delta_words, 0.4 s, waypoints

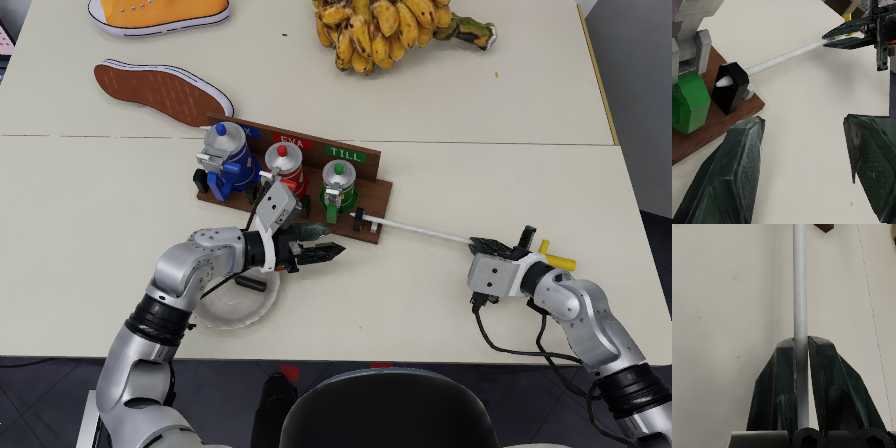R 218 627 235, -47 59 66, 19 -66 73, 8. L -4 582 225, 90 35 25, 39 -45 -80, 44. Camera 678, 0 92 39, 100 0 0

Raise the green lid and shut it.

R left 10 away 2 tipnear 8 cw 1 tipleft 2 close 8 L right 0 tipaway 0 open 1
